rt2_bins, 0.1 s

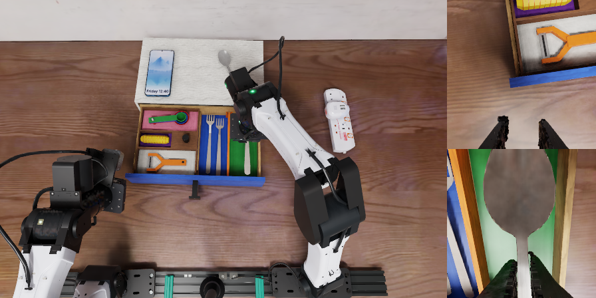R 381 -96 86, 9 0 -100, -4 -100 0, 9. L 235 226 151, 48 -10 -87, -19 -98 1, 21. Camera 75 -21 866, 32 -1 -95, -1 -100 1

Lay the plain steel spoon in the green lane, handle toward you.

0 129 128 120 128 124 128 255 128 128 128 128 128 128 195
